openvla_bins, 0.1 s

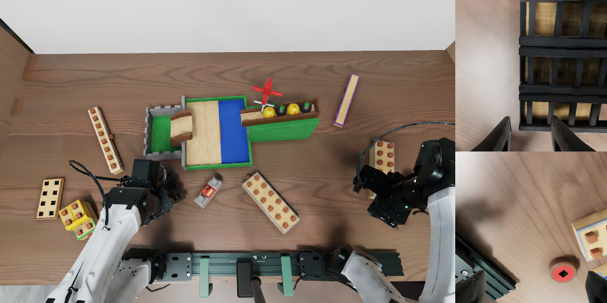R 382 130 640, 3 33 95, 60 -76 24, 68. L -208 165 742, -8 26 96, 85 -48 20, 29. Camera 806, -2 -34 -94

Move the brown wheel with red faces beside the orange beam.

130 123 125 132 135 135 219 119 127 121 125 128 128 79
